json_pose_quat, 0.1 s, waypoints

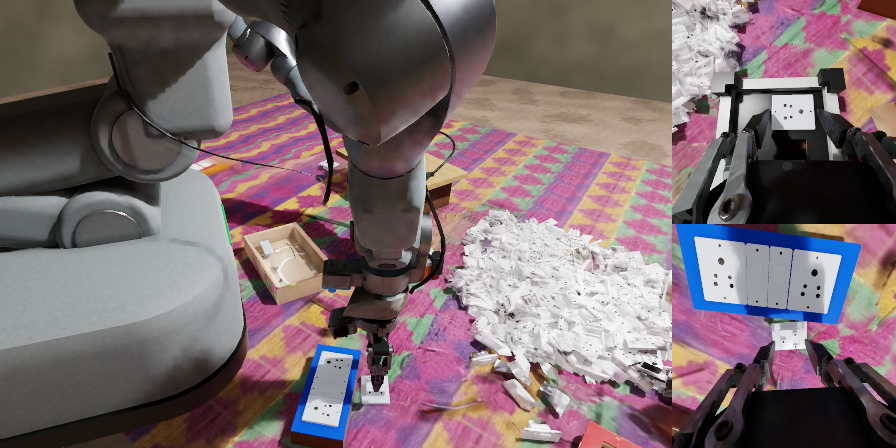R 234 -314 37, 0 0 -100, 35 94 0, 44. L 410 -11 52, -5 -58 -82, -100 9 -1, 66. Camera -5 -793 663, 28 81 -51, 95 -32 0
{"right": {"position": [0.234, -0.314, 0.037], "rotation": [0.001, -0.180, -0.984, -0.001], "gripper": 0.044}, "left": {"position": [0.410, -0.011, 0.052], "rotation": [0.222, 0.643, -0.704, 0.206], "gripper": 0.066}}

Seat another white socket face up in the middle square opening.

{"right": {"position": [0.234, -0.314, 0.030], "rotation": [-0.003, -0.174, -0.985, 0.001], "gripper": 0.045}, "left": {"position": [0.410, -0.012, 0.052], "rotation": [0.223, 0.643, -0.703, 0.207], "gripper": 0.065}}
